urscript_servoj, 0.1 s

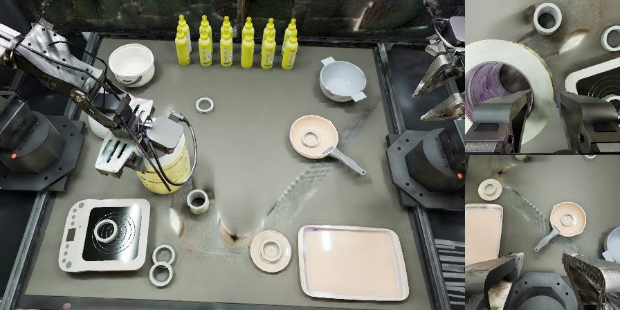R joints 2 -62 40 -2 82 1, -3 -323 267, -2 51 -86, 100 4 0, 43. L joints -15 -15 36 0 57 2, -71 176 135, -7 -21 -97, -97 25 2, 23. Camera -368 2 730, 48 0 -88, 4 -100 2
servoj([0.0413, -1.0774, 0.6938, -0.0274, 1.4343, 0.0248]) # right
rq_move(59) # right
servoj([-0.2629, -0.2549, 0.6307, 0.0043, 0.9965, 0.0308]) # left
rq_move(148) # left

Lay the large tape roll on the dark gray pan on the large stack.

rq_move(54) # right
servoj([-0.2623, -0.2561, 0.6314, -0.0043, 0.9949, 0.0342]) # left
rq_move(4) # left
